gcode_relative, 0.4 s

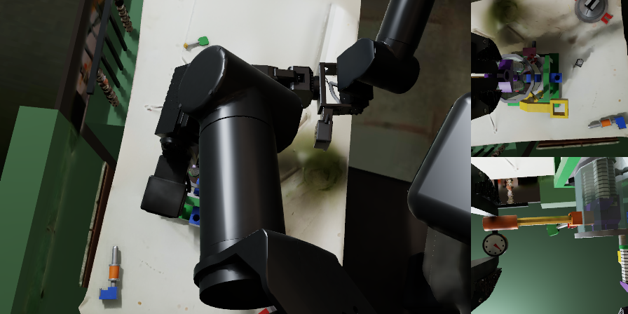R 423 -216 188, 97 24 -2, 4 -5 100, 52. L 420 -22 318, 1 -5 -100, 100 -1 1, 5. Camera 304 198 1105, 8 -29 -96, -97 -26 0

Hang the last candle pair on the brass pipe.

T1 G91 G1 X0.0 Y0.0 Z0.0 A0.0 B0.0 C0.0 S38.1
T2 G91 G1 X5.3 Y-6.5 Z-3.6 A0.0 B0.0 C0.7 S0.0
